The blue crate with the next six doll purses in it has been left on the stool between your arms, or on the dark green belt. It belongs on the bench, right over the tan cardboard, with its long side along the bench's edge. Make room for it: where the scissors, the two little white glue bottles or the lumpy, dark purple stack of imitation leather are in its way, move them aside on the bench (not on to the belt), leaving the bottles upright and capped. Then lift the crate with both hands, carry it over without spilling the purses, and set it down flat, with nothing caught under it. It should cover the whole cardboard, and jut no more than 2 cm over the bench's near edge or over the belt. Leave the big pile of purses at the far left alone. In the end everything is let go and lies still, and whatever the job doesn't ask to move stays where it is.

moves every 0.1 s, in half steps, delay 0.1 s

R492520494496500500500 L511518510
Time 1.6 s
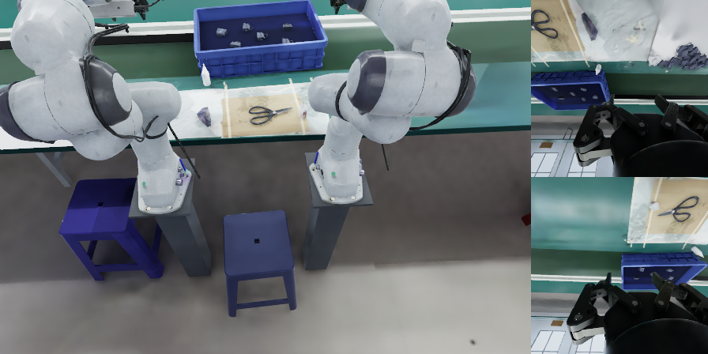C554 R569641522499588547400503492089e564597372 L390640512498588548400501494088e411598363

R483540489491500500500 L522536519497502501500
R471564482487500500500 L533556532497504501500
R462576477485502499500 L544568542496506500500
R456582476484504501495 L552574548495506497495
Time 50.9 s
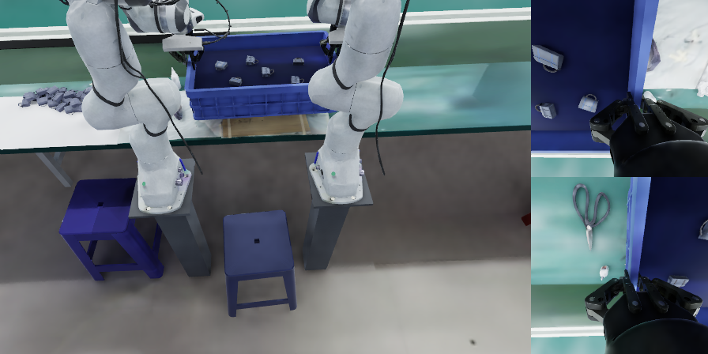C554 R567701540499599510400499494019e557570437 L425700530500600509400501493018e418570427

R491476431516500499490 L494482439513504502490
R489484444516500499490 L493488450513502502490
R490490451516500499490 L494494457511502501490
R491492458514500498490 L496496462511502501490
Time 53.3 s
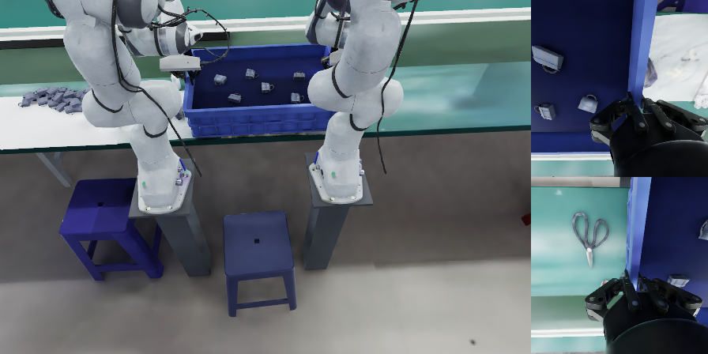C554 R567705523499599517400500496019e554571421 L425705515500599514400500495018e421572413

R499496502 L504498502
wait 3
R497506501 L504506500
R497514501 L504512500
R497520501 L504518502
R499524502 L504522502
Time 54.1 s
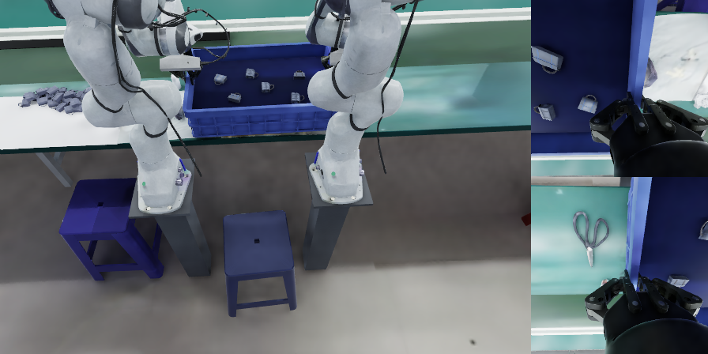C554 R567705522499599517400500495019e554571420 L425705515500599514400500496018e422572412

R497526505 L503524504
R498528508 L505526504
R497528510 L504526506
R499528511 L504528506
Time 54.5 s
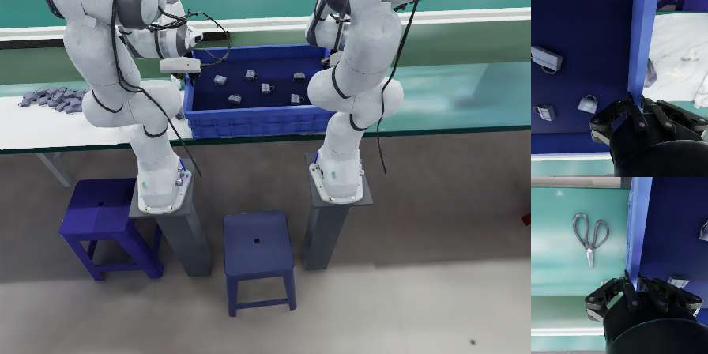C554 R567706521500599517400501495019e554571420 L425706515499599515400500496018e422572413

R498528513 L505528507
R498528513 L505528507
R498526513 L503526508
R497526510 L503526508
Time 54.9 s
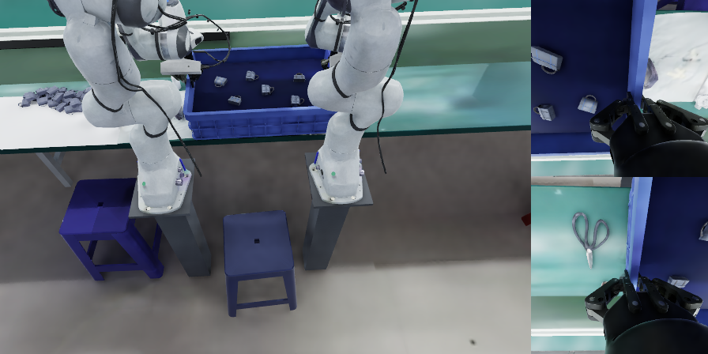C554 R567707522500598517400501495019e555571422 L425707515499599515400500496018e421571414

R497524510 L503522508
R497522510 L503520508
R497520510499502502534 L502518510496500498534
R497520512499502502534 L502518510496500498534
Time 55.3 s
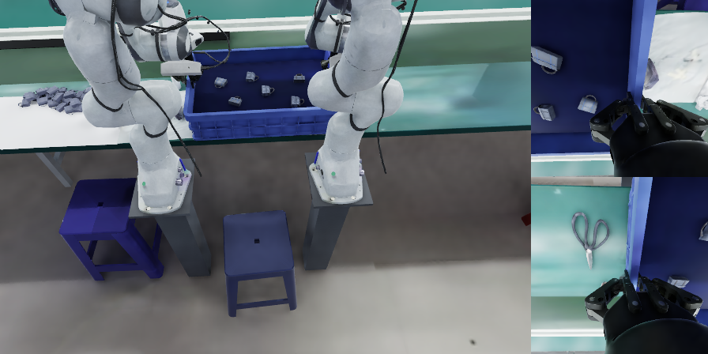C554 R567708522500598517400501495019e555570423 L425708514499599515400500496018e421571415

R497518512499502502534 L502518510496500498534
R501522503497502501523 L500522500494498499523
R509502495493504501510 L493504492492496498511
R510478494493504501500 L489478490492496498500
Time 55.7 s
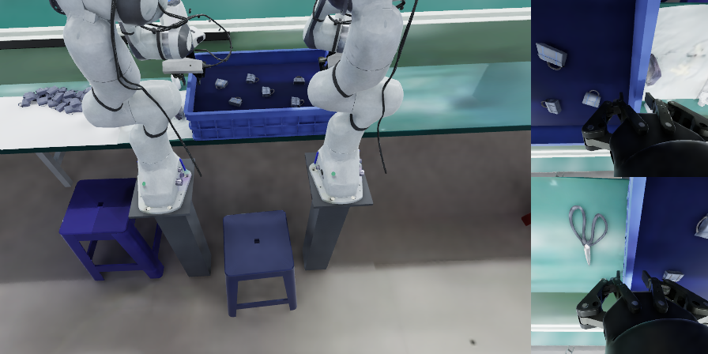C554 R566707524500598520400501493052e555571422 L427708517500599517400500496052e421571415

R510442494493504501500 L488440492494498499500
R512410490495504502500 L486406491
R516398485496506498500 L484394488e522528382
R521398479499506497500e461532388 L485392481e524532378
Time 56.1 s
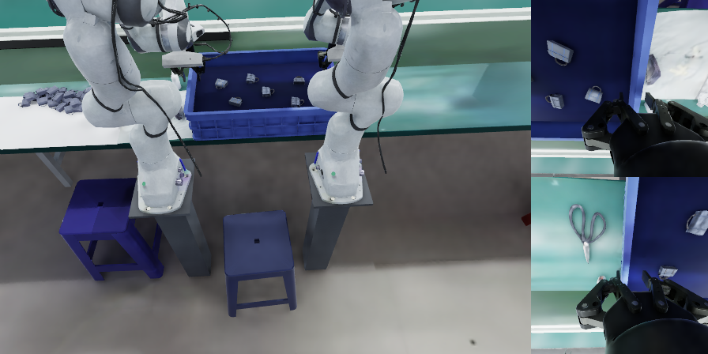C554 R564699526497598518400499493053e554572417 L427700519501599514400502495052e422572411

R524430474497506496500 L485424477
R525462472497506496500 L483454476
R524486474495506496500 L483480476
R523500476494506495500 L484494479
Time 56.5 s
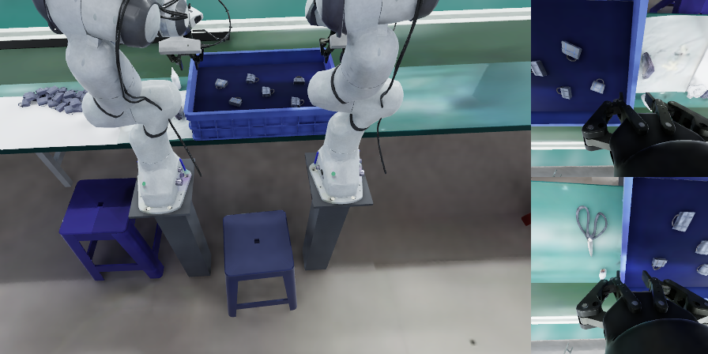C554 R564690526497598520400499493053e551574408 L427690518499599515400500495052e424574402

R523506476493506497500 L484500479
R522506477493506497500 L484500479
R520502481495504496500 L485498481
R513500486 L489496486
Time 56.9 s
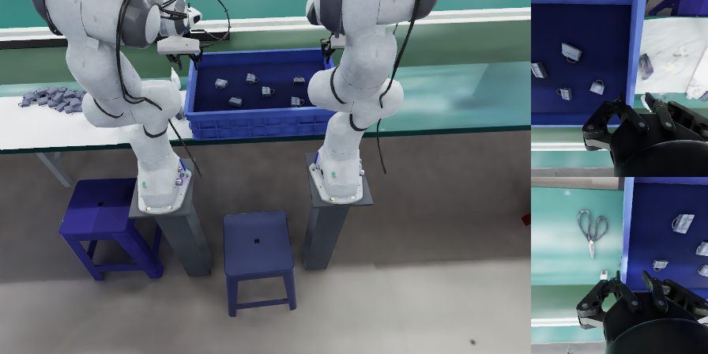C554 R565690524498598518400499494053e550574408 L426690517500599514400501496052e424575401

R509498491 L493496488
R505498494 L497496492
R503498495 L500498496
R502500496
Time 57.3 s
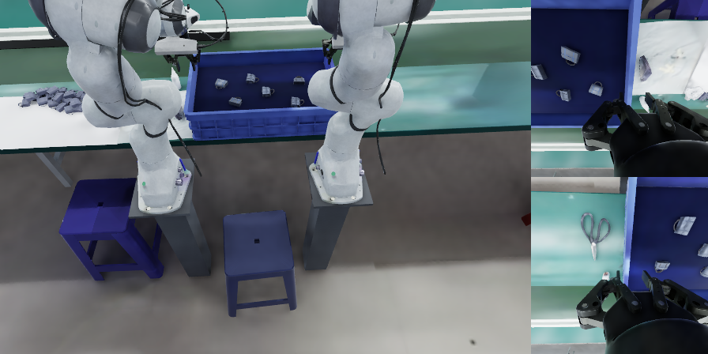C554 R567690523499599517400500495053e549574407 L425690516500599514400501495052e424575399

L504502502
L505502503
L505504503
L505504503
